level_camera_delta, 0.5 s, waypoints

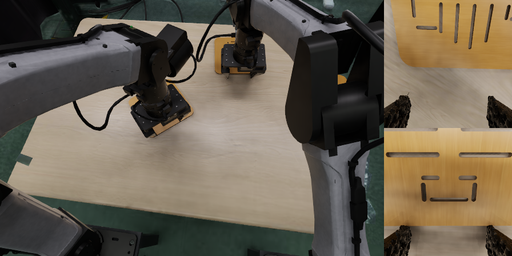R 107 533 413, 0 99 12, 100 0 -4, 65. L -89 491 239, 1 100 2, 84 -1 54, 67. Camera 547, -5 91 42, 100 5 0

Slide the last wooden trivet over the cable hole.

R502511531511502499499 L500500500500500500499
